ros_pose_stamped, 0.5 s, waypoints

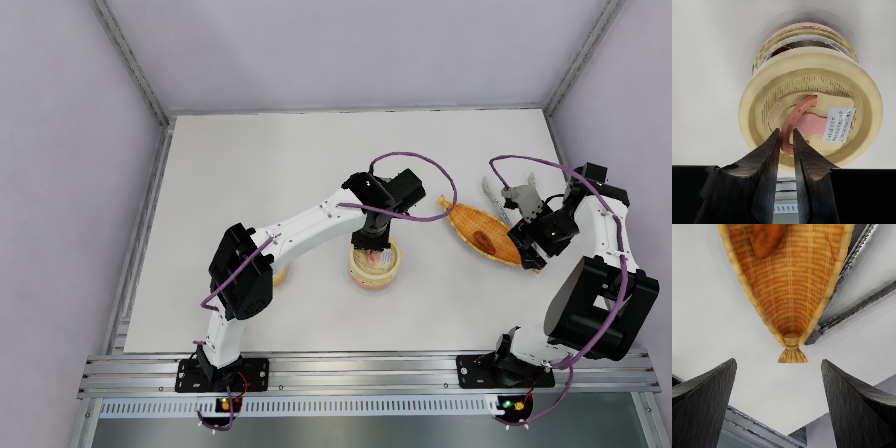R 235 -389 97, 20 22 -96, 67 -74 -3, 70. L 245 -18 121, 31 -1 -95, -15 -99 -4, 10. Camera -172 36 968, 49 2 -87, -1 -100 -2
right_pose: {position: {x: 0.2349, y: -0.3894, z: 0.0966}, orientation: {x: -0.924, y: -0.351, z: -0.134, w: 0.066}}
right_gripper: {position: 0.0705}
left_pose: {position: {x: 0.2446, y: -0.0180, z: 0.1212}, orientation: {x: -0.984, y: 0.078, z: -0.159, w: 0.006}}
left_gripper: {position: 0.0097}

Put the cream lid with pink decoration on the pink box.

right_pose: {position: {x: 0.2364, y: -0.3894, z: 0.0988}, orientation: {x: -0.924, y: -0.352, z: -0.136, w: 0.063}}
left_pose: {position: {x: 0.2505, y: -0.0221, z: 0.1176}, orientation: {x: -0.983, y: 0.074, z: -0.168, w: -0.005}}
left_gripper: {position: 0.0000}
